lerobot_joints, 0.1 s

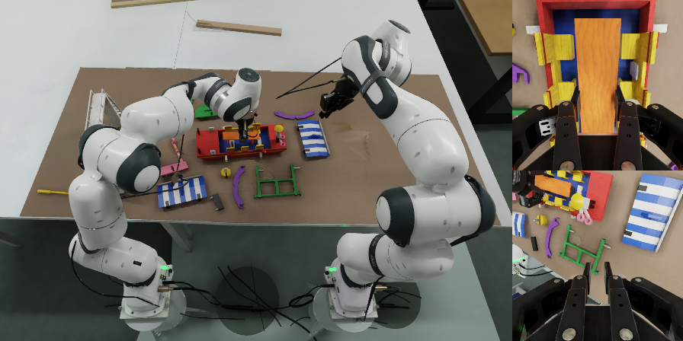R joints -15 -10 16 -112 26 95 -25, 469 -254 280, -13 38 -92, 35 -85 -40, 19. L joints -18 21 -22 -103 14 119 -141, 515 39 71, -1 10 -99, 99 11 0, 38. Camera -189 -7 1126, 46 -1 -89, 0 -100 2
{"right_j1.pos": -14.8, "right_j2.pos": -9.8, "right_j3.pos": 15.7, "right_j4.pos": -112.2, "right_j5.pos": 25.5, "right_j6.pos": 94.5, "right_j7.pos": -24.8, "right_grip.pos": 22, "left_j1.pos": -18.3, "left_j2.pos": 21.5, "left_j3.pos": -22.3, "left_j4.pos": -103.0, "left_j5.pos": 14.1, "left_j6.pos": 118.8, "left_j7.pos": -141.3, "left_grip.pos": 44}

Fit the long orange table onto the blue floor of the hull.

{"right_j1.pos": -14.8, "right_j2.pos": -9.8, "right_j3.pos": 15.7, "right_j4.pos": -112.2, "right_j5.pos": 25.5, "right_j6.pos": 94.5, "right_j7.pos": -24.8, "right_grip.pos": 22, "left_j1.pos": -18.2, "left_j2.pos": 21.8, "left_j3.pos": -22.2, "left_j4.pos": -103.9, "left_j5.pos": 13.8, "left_j6.pos": 120.4, "left_j7.pos": -141.6, "left_grip.pos": 0}
